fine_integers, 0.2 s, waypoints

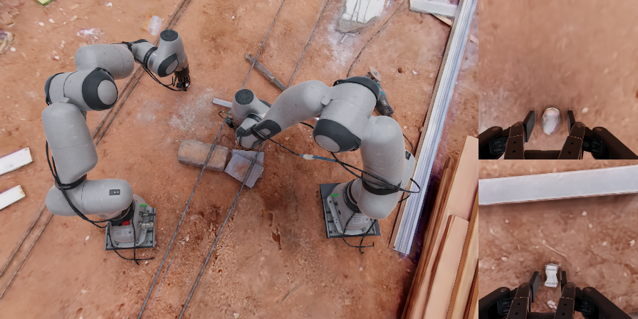R 356 -18 13, 4 4 -100, -40 -91 -5, 34. L 619 241 20, -1 0 -100, 97 -24 -1, 50. Camera -167 15 1263, 29 -2 -96, -5 -100 0
35565,-1837,1339,-30287,6408,-443,3445,61949,24144,1957,-24669,-19396,60,4965

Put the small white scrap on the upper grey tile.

35629,-1695,833,-30287,6403,-416,3489,61950,24169,2049,-24662,-19385,62,5023
